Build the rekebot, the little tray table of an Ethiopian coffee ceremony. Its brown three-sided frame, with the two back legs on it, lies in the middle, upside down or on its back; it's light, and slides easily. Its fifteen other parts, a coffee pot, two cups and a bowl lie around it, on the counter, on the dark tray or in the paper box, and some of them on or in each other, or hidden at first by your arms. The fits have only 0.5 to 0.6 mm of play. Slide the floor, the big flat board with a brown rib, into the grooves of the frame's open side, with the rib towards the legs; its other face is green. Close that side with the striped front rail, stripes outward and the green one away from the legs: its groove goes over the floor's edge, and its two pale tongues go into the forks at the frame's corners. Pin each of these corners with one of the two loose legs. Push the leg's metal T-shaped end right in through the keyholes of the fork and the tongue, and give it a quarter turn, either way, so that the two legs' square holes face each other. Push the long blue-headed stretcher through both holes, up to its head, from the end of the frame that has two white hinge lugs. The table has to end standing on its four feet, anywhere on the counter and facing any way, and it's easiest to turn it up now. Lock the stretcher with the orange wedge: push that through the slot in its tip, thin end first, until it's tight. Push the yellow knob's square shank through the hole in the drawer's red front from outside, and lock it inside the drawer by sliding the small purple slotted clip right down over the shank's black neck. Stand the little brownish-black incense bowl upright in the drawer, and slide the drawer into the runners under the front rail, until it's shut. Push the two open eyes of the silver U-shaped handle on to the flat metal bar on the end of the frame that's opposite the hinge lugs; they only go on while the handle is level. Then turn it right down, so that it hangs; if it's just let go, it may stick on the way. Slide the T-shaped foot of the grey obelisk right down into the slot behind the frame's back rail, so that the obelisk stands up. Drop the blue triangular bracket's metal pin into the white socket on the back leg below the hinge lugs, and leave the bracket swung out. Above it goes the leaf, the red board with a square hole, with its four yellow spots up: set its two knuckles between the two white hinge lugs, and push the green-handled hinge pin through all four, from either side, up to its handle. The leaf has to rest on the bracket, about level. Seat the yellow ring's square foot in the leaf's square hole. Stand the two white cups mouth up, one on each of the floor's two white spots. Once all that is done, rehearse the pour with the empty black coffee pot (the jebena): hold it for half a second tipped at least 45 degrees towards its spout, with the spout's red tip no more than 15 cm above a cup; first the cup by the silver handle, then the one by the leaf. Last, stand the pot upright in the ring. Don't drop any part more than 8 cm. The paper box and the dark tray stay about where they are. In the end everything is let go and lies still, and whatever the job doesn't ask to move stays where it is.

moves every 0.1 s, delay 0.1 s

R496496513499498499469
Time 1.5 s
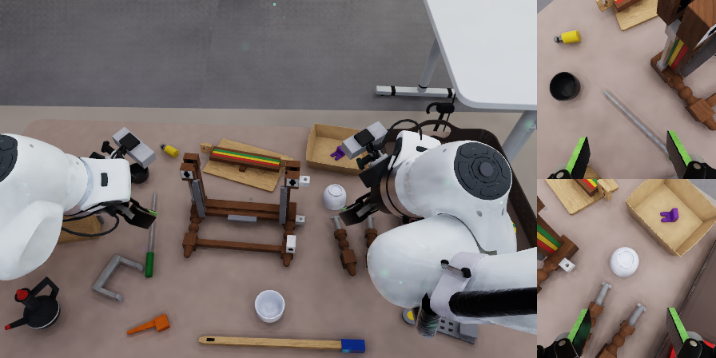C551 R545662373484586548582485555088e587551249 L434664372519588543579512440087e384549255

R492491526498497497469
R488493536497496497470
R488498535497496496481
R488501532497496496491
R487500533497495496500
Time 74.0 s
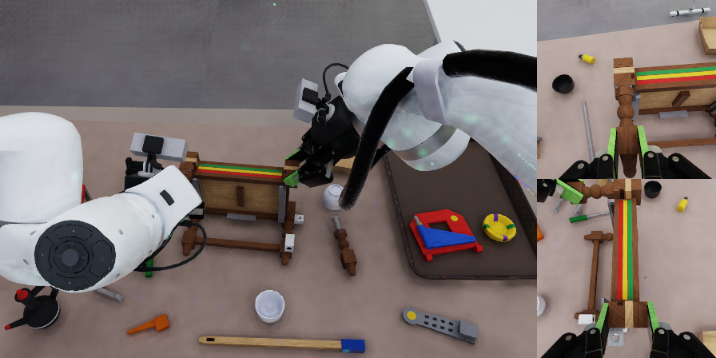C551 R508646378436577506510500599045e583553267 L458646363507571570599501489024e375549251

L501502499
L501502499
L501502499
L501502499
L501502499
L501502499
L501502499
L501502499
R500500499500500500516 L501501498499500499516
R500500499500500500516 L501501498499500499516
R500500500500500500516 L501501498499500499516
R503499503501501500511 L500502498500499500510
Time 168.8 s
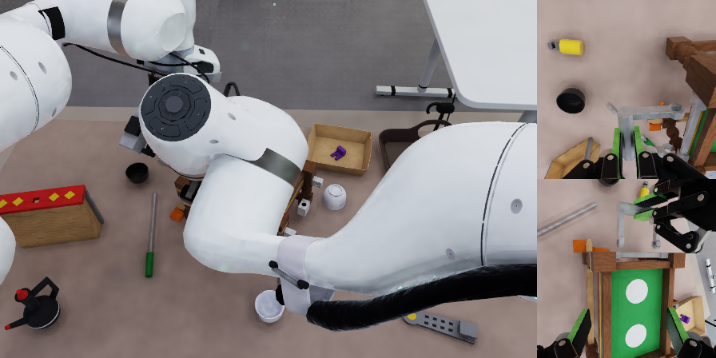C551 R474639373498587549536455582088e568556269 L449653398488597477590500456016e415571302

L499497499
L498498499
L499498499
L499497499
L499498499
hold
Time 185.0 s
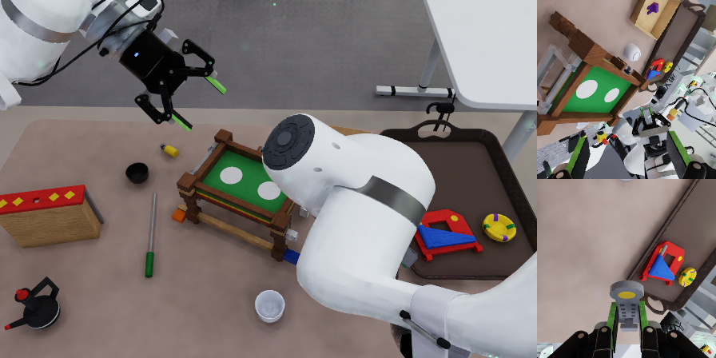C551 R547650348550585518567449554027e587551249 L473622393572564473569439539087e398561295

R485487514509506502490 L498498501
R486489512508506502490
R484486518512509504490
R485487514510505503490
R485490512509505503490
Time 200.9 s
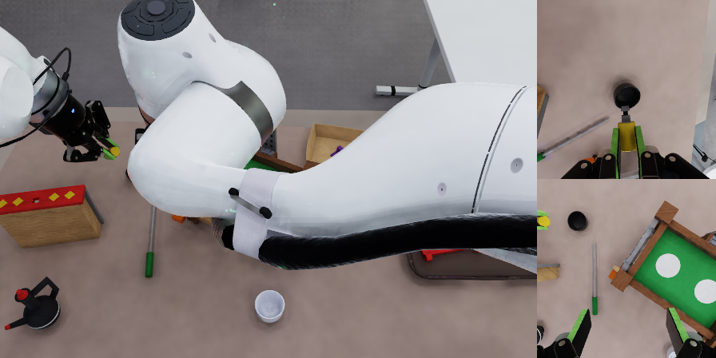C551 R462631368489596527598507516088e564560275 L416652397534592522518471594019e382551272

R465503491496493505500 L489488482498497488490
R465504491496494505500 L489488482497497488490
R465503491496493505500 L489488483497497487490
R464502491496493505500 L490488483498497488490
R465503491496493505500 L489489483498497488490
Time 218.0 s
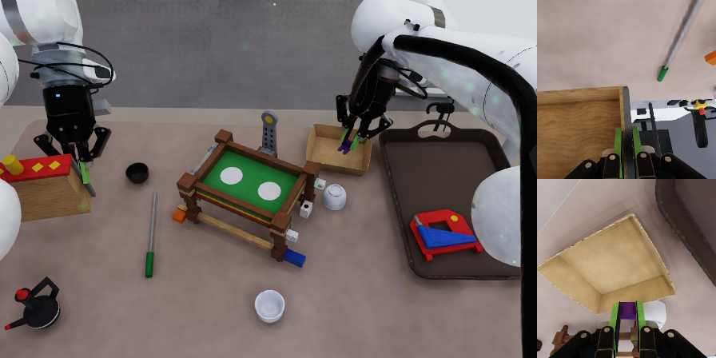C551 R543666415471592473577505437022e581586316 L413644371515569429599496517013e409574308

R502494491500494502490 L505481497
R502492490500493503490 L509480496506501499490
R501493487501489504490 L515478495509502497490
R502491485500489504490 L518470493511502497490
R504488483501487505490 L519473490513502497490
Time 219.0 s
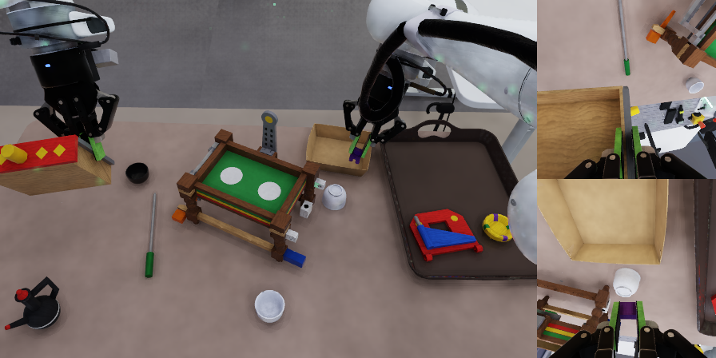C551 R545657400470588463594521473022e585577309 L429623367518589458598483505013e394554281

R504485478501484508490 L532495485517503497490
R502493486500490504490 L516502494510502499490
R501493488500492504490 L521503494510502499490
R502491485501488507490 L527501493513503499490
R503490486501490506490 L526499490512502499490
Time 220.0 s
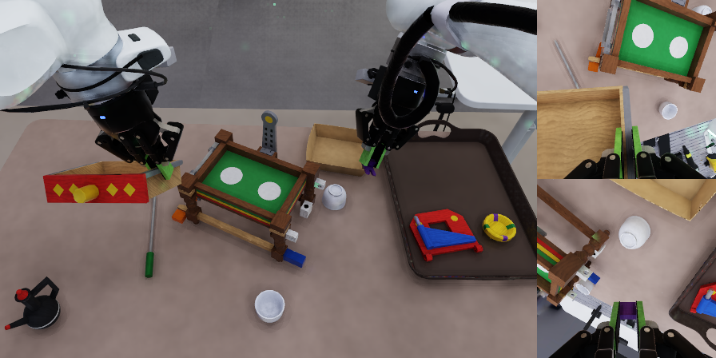C551 R547647384469582452590542514022e588569300 L459621356522598501596478485013e368550262

R502493486501490507490 L534501490512503500490
R502495491500494504490 L519502494506502500490
R501496491500494504490 L517500495506501500490
R501495489501492506490 L523499494508501500490
R502493485501491506490 L536500488511502500490
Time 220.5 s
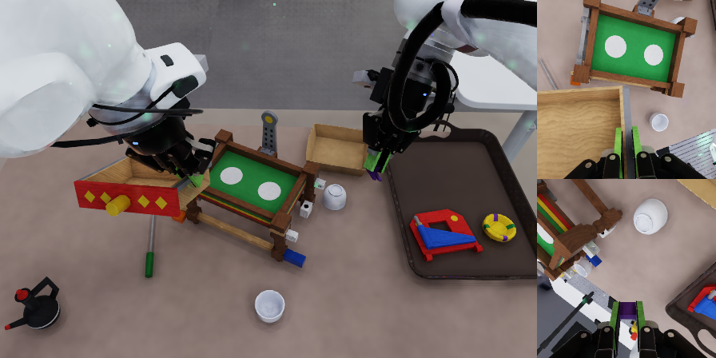C551 R548645378468579449582551527022e589567298 L472620352523596517595481477013e368550260

R503494491501494504490 L522503493506501500490
R501497491500494504490 L518501498505501500490
R501497489500491506490 L524499495507501501490
R503495485501490507490 L536500489509502501490
R502496491501495505490 L523503493505501501490
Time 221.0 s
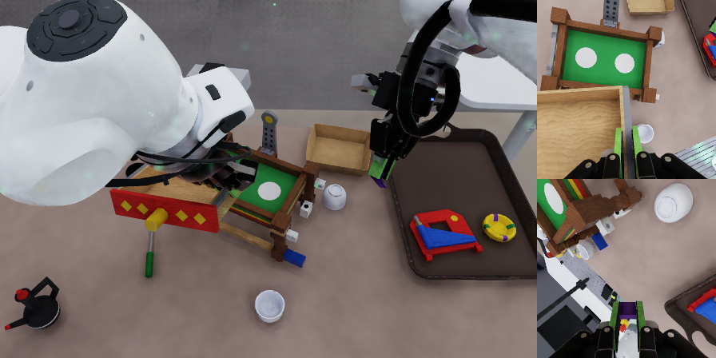C551 R549642372468577445571558539022e589565295 L487620347524592530594485471013e372550259

R502497490501495505490 L518500498505500500490
R501499489501492507490 L524498496507501500490
R502497485501490507490 L536500489508501501490
R502496490501494504490 L523502495504500501490
R502499491500495504490 L520499498504500501490
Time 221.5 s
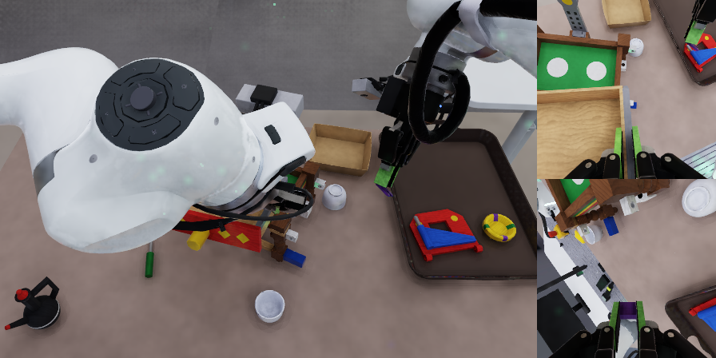C551 R550641366467574442559564549022e590563292 L501620341525589539594488467013e380549259

R502501489501492507490 L524497495506501501490
R502501485501491508490 L536500489507501501490
R501499490501495504490 L524502495504500501490
R500499496 L519500498503500501490
L523498495504500501490
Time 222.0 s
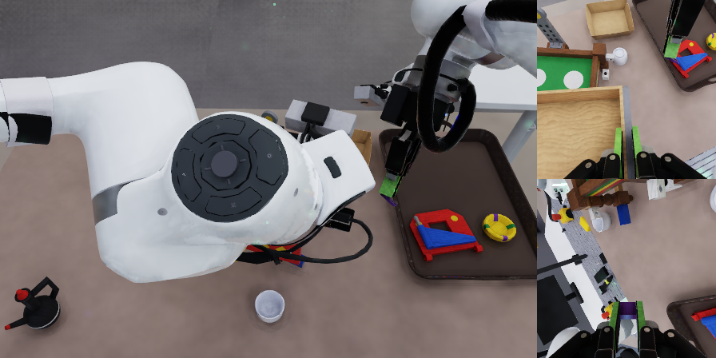C551 R550640361467572439547569556022e590562289 L514619337525585547593492465013e389549261

L535500489506500501490
L523502495504500501490
L520501498503500501490
L524500496503500501490
L536503490504500501490
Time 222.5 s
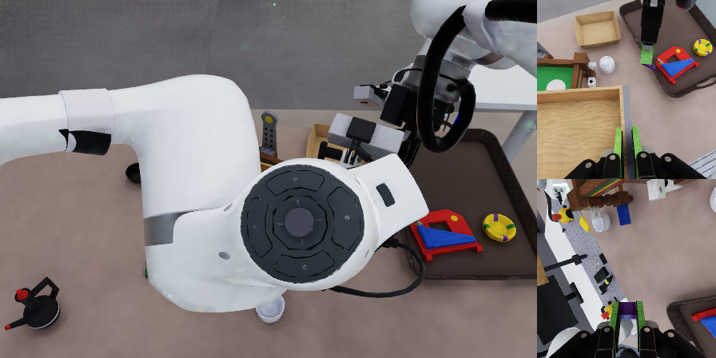C551 R550641361467572439547569556022e590562289 L526619333525581552593495463013e397550262

L523505494
L518506498502499501490
L521510496502500501490
L533516491503500501490
L521512496
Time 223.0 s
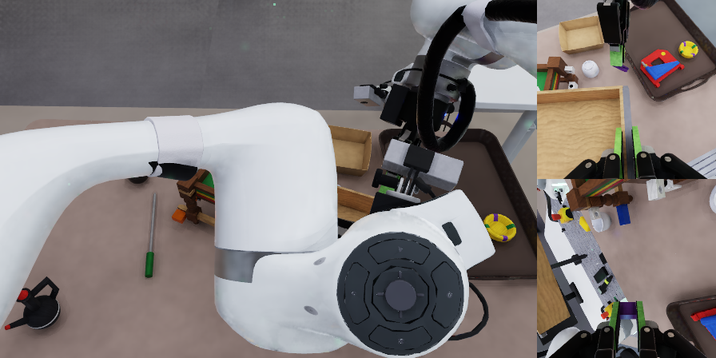C551 R550641361467572439547568556022e590562289 L541623328525579556592497462013e408553264

L513513500
L512520499
L521531495501500500490
L516521498
L508518501
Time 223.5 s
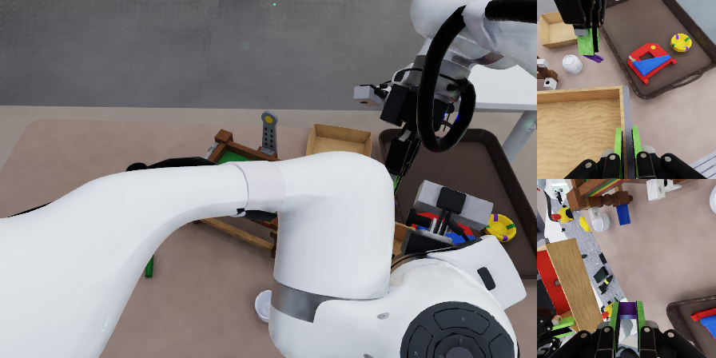C551 R550641361467572439547568556022e590562289 L550634324525578557592498462013e419558265

L505523501
L509537498
L508526499
L505520502502500501490
L503523503
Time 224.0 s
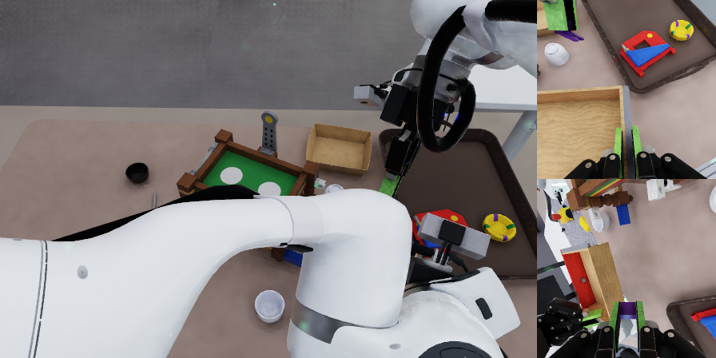C551 R550641361467572439547568556022e590562289 L554646323525578557592498462013e426562266

L504539500
L504527501
L501517503
L500516503
L500525501
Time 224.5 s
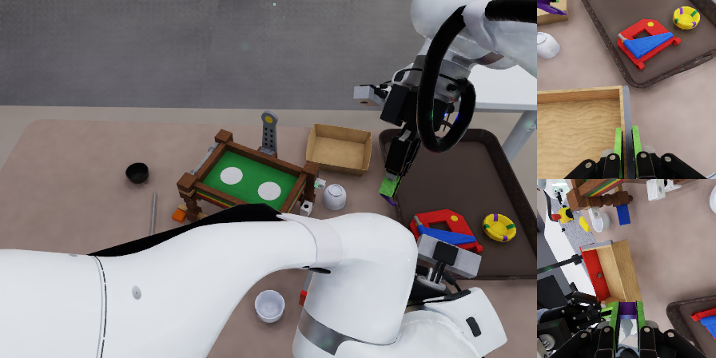C551 R550641361467572439547568556022e590562289 L555659323525577558592499462013e431565267

L501523502
L500508503
L500505502
L500508502
L500511502
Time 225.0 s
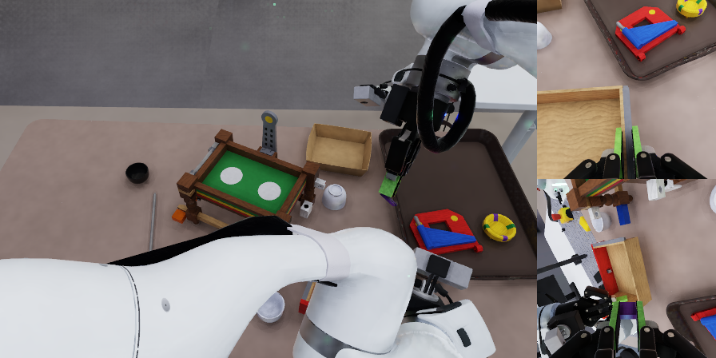C551 R550641361467572439547568556022e590562289 L555666323525578558592499462013e434567267

L500510503
L500507503
L500507502
L500508502
L499506502
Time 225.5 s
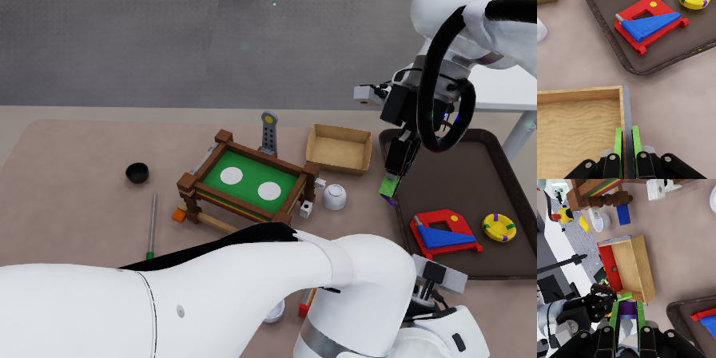C551 R550641361467572439547568556022e590562289 L556671323525578558592499462013e435569268

L499503503
L499501502
L499501502
L499501502
L500501502
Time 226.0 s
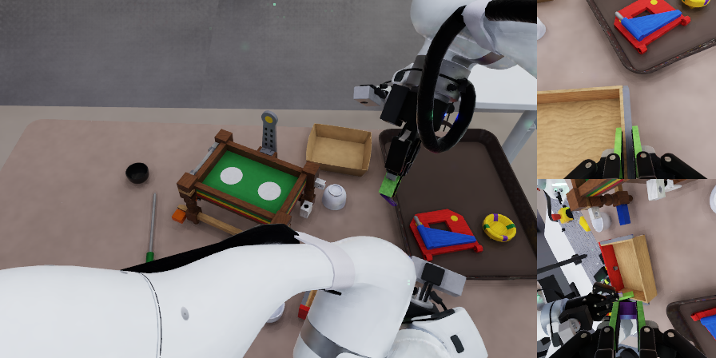C551 R550641361467572439547568556022e590562289 L555672323525577558592500462013e436570268

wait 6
L499503500
L499506500
L500509500
L500508499
L500504500501500500490
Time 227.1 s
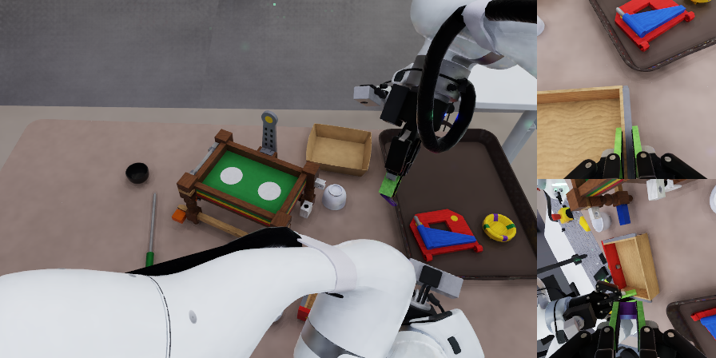C551 R550641361467572439547568556022e590562289 L555675323524577558592500462013e437570268

L500503500
L500505500
L500505500
L500503501
L500503501
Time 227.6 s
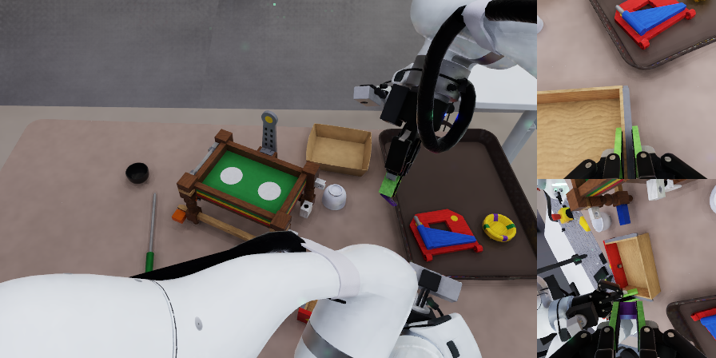C551 R550641361467572439547568556022e590562289 L555676323524577559592500462013e438571267

L500503500
L500503500
L500503500
L500503500
L500503500
L500503500
L500503500
L500503500
L500503500
L500503500
L500503500499500500516
L500503500499500500516
L500503500499500500516
L500500500500500500508
L500497499
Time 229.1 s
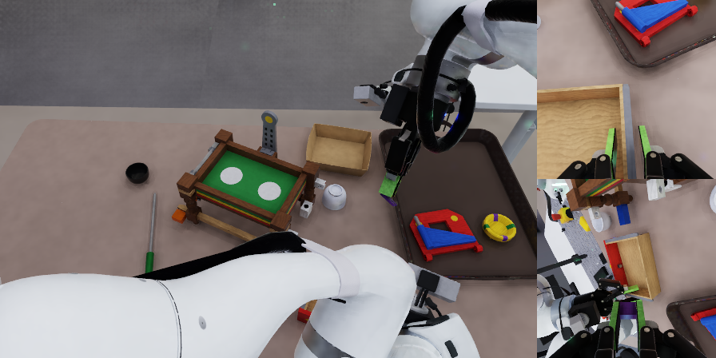C551 R550641361467572439547568556022e590562289 L556677323524577559592500462029e438571268

hold
hold
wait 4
L497492493
L495483487
L492474480
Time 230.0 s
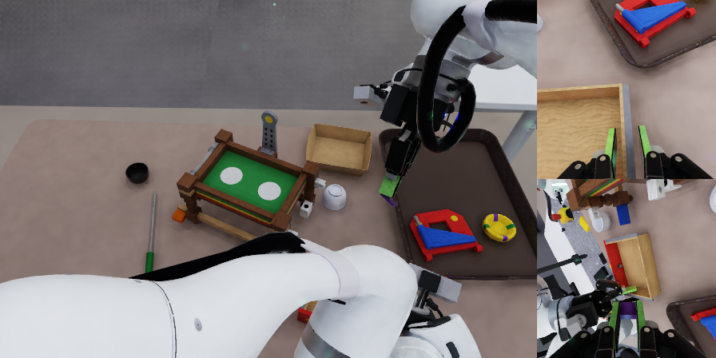C551 R550641361467572439547568556022e590562289 L555675322524577559593500462029e437570267

L491473479
L494486488
L498498497
L501505502
L502502501
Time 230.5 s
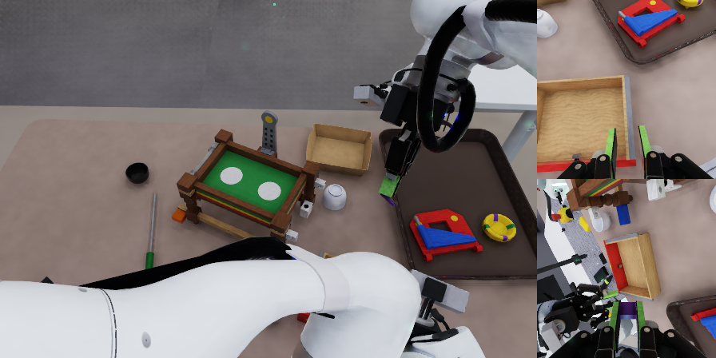C551 R550641361467572439547568556022e590562289 L552666315524577559593501462029e431565264

L502498500
hold
hold
hold
R498491496500495504490 L490490503499499500540
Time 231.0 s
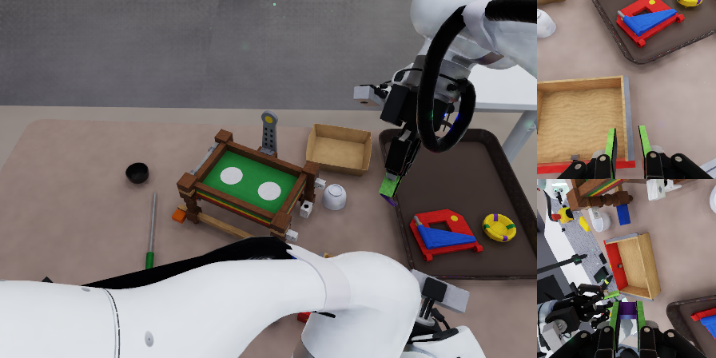C551 R550641361467572439547568556022e590562289 L552666316524577559593500462029e430565264

R497483491501491508490 L480480506498498500540
R496486489501491509490 L470476512498498500538
R497496489501492509490 L469482514498498500529
R496502489500491509490 L471489515497498500520
R497501494500495505490 L485494508498500500511
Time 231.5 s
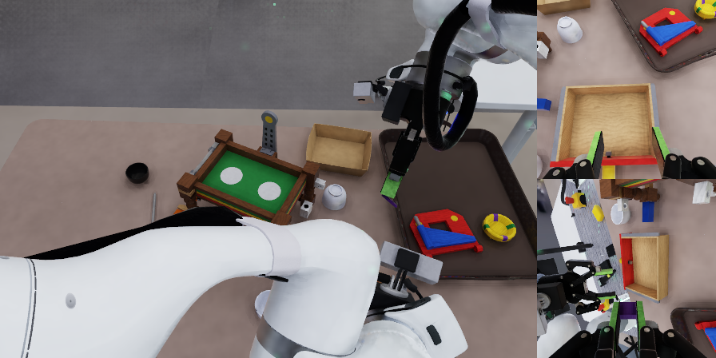C551 R549636357466569435527573563022e590561288 L541658321522579558594499466063e421559264

R498501494501496505490 L483491509498499500500
R497502492501494508490 L478491512
R497504489501492509490 L469486519498498500500
R497502493501495505490 L480490511
R497503493501495505490 L482494508498499500500
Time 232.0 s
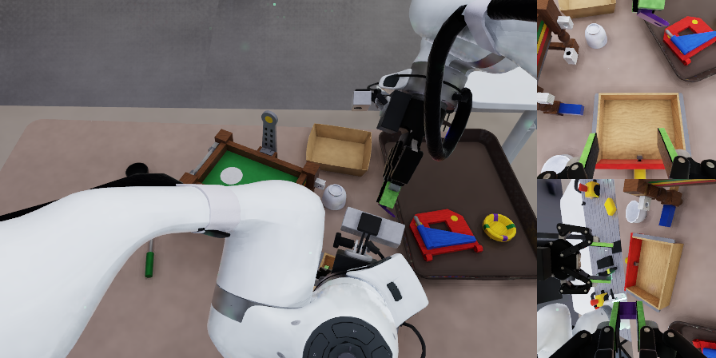C551 R547638353466565432510574566022e590561288 L529651329520581556595498468069e411554265

R497504491501493508490 L479493512498498500500
R497506489501493509490 L470486519497498500500
R498503494501496505490 L480489511
R498504493501496505490 L483494508498499500500
R496505491501493508490 L479494513498498501500
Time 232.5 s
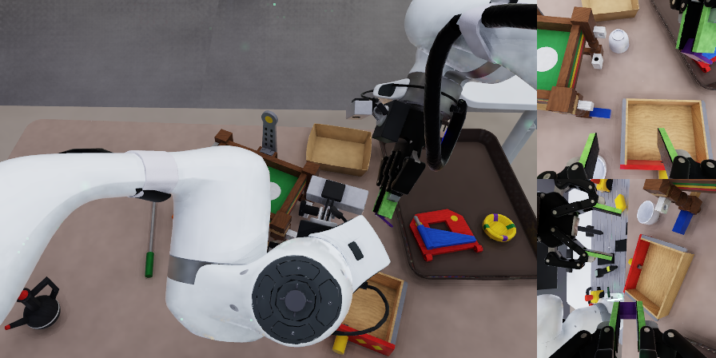C551 R546640350466562430495573568022e590561288 L519647335518582554596497471069e402552265

R496508489501493510490 L470487520498498500500
R498504494501496506490 L480489511
R498505494501496506490 L482494508498499500500
R497506491501494508490 L479494512498498501500
R496508489501493509490 L470487520498497500500
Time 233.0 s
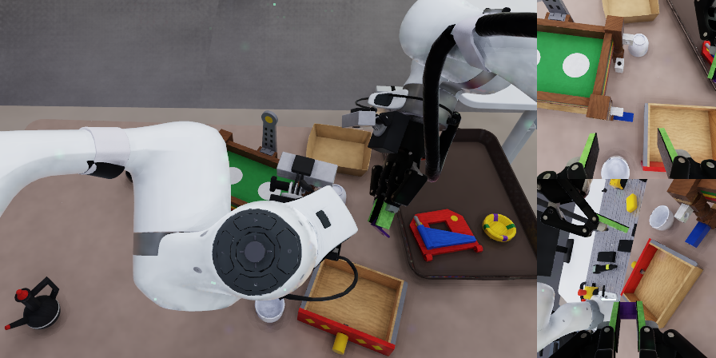C551 R544642346466559427477570567022e590561288 L508643343516584552597497474069e396550264

R498505494501496506490 L480490511
R497505495501496506490 L482495509498499501500
R496507492501494509490 L478495513497498501500
R496510489501493510490 L470489520497498500500
R497507494501497506490 L480491512
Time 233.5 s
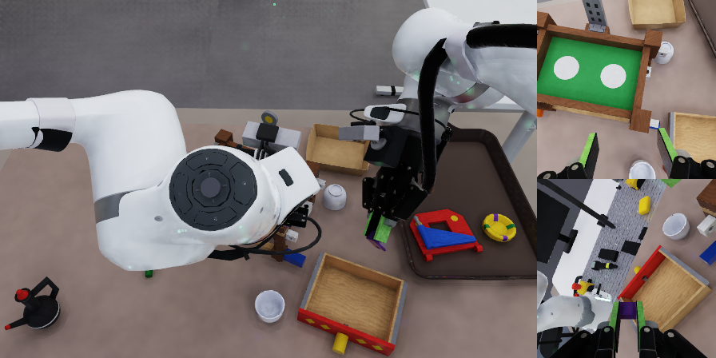C551 R542646341466555424459564565022e590561288 L496638352513586549598497479069e389549264

R498505495501497506490 L482496508499499500500
R497506492501495509490 L478496513498498501500
R496509489501493510490 L469491520498497501500
R497507494501496506490 L480493512
R497506495501497506490 L483497509499499500500
